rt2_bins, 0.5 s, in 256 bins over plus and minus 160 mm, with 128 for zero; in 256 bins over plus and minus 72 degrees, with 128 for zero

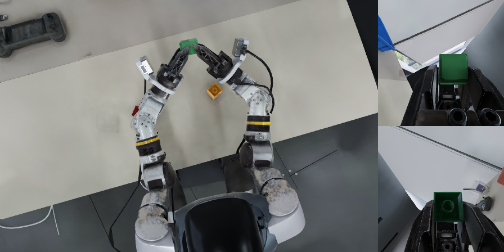R 419 -35 203, 64 67 37, 49 1 -87, 32. L 420 -10 204, 65 -67 37, -50 1 87, 32. Camera 158 26 960, 10 -1 -99, -20 -98 -1

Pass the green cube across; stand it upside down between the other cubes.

0 127 128 127 127 128 128 255 127 129 127 128 128 128 60
